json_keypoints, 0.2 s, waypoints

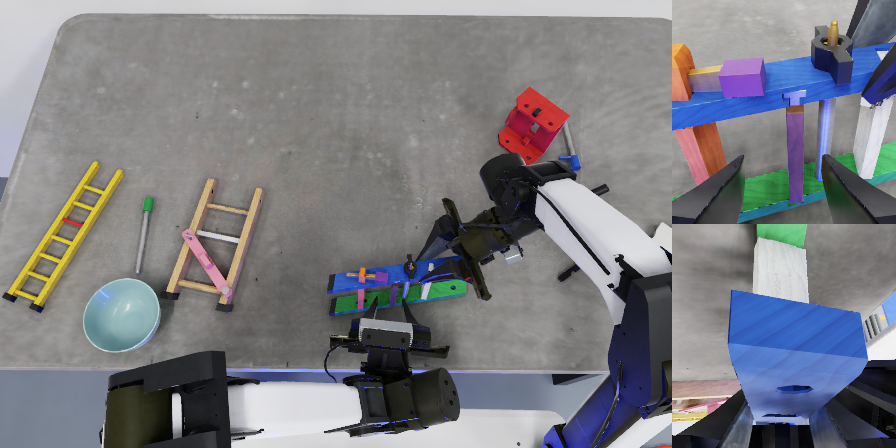R 273 -113 98, -25 69 -68, -97 -20 15, 26. L 221 -62 77, 89 -9 -44, -9 -100 0, 38. Camera 13 15 839, 41 1 -91, 2 -100 0
{"right": {"points": [302.5, -195.5, 179.9, 294.8, -108.5, 94.5, 250.4, -117.6, 101.5]}, "left": {"points": [113.8, -52.0, 130.1, 218.3, -91.2, 77.3, 223.7, -33.3, 77.1]}}

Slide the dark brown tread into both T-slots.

{"right": {"points": [309.6, -198.5, 181.3, 295.1, -113.6, 97.2, 275.2, -117.5, 99.1]}, "left": {"points": [101.7, -51.4, 125.4, 203.7, -93.4, 69.7, 210.8, -34.6, 69.8]}}
